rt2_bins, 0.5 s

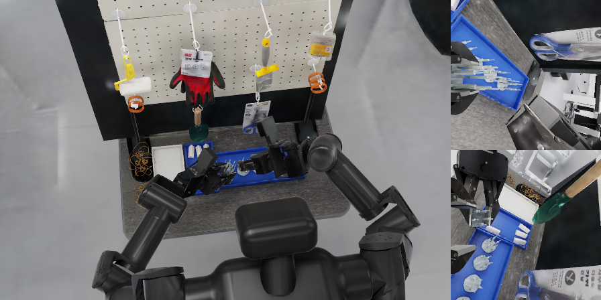R 475 -27 216, 41 52 -75, 45 -83 -32, 50. L 485 29 141, 38 -75 -54, -87 -48 5, 30. Camera -262 144 1761, 45 -6 -89, -14 -99 0

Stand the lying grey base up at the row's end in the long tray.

0 127 130 130 129 131 128 134 126 121 129 113 137 136 255
